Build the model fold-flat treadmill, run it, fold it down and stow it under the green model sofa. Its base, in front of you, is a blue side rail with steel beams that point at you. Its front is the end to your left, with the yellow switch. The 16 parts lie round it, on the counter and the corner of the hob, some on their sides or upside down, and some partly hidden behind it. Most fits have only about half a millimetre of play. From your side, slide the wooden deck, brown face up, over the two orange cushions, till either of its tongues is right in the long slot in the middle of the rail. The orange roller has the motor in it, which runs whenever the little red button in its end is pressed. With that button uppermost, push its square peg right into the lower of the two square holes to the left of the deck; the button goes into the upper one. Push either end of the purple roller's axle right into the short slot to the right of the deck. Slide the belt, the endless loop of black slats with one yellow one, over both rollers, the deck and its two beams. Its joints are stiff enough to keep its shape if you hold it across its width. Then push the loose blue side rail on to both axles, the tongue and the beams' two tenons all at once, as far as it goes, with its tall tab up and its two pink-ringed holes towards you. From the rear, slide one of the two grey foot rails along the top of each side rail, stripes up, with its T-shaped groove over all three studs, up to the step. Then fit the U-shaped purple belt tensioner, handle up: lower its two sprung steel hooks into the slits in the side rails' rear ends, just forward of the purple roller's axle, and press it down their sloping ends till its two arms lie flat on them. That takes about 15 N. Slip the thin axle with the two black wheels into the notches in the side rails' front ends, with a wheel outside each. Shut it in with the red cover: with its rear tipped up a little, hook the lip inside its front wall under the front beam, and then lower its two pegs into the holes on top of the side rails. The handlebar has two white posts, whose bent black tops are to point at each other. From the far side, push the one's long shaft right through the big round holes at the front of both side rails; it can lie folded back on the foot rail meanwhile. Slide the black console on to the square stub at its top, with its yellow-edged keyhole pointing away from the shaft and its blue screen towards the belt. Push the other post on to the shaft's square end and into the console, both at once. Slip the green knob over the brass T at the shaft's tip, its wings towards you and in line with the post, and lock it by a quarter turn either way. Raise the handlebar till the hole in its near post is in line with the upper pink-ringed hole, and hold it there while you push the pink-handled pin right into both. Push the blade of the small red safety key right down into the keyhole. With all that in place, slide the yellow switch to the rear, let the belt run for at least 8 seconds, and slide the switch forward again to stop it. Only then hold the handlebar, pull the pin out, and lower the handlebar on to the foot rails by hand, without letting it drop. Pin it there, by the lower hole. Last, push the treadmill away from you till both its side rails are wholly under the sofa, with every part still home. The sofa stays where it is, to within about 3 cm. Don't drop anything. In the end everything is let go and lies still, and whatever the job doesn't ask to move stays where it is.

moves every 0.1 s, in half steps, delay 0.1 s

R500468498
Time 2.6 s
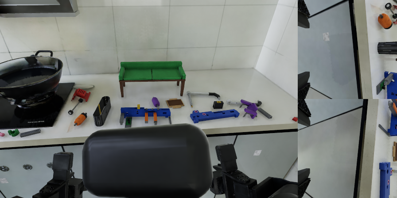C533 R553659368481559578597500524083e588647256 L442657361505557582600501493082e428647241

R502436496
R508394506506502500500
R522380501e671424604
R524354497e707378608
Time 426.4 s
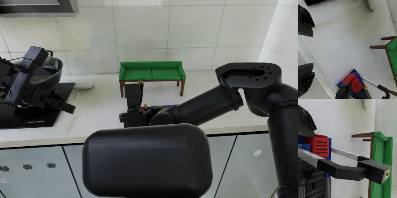C533 R486625410491551586599499512044e569559347 L427599386527577558591500458055e378571291

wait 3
R496500500500504500490
R492500498500508500490
R490500498500506500490
R488500495500506500490
R486500493500508500490
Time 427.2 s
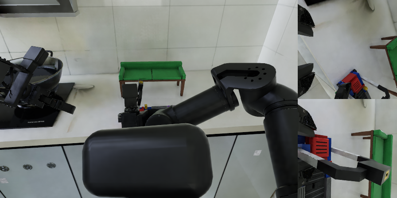C533 R485625410495550586600498507044e566559348 L427599386527577558591500458055e378571291

R486500493
R490500496
R494500496
R494500496
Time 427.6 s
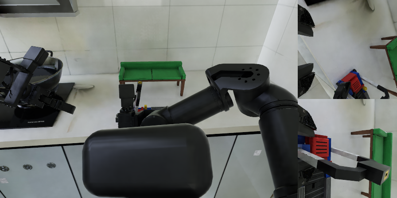C533 R484625410498550586600498504044e563559348 L427599386527577558591500458055e378571291

R494500498
R494500498
R494500496
R494500496
R494500498
R494500498
R494500496
R494500496500500502522
R494500498500500502522
R494502496500500500519
R496500498500500500510
hold
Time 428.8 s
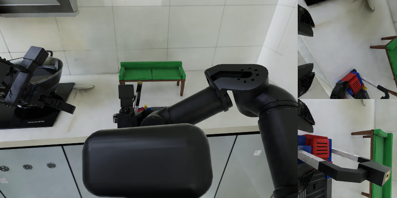C533 R483625409498550586600498504064e563560348 L427599386527577558591500458055e378571291

hold
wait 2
R503492488
R505484476
R506474460
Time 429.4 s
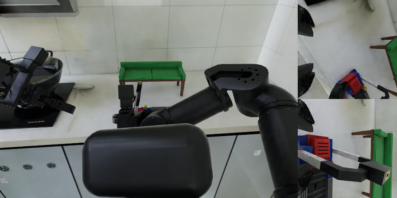C533 R484624407498551586600498504064e564558348 L427599386527577558591500458055e378571291

R506468452
R516470457496490490500
R526476465493482482500e535438476
R539478480489478477496e546430468
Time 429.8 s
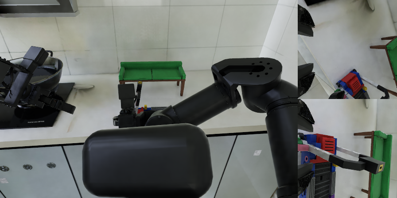C533 R487619399496554584599492509064e569552345 L427599386527577558591500458055e378571291

R547484486489476473500
R560486493489478473494
R564490493489478473500
R570490497489478473495
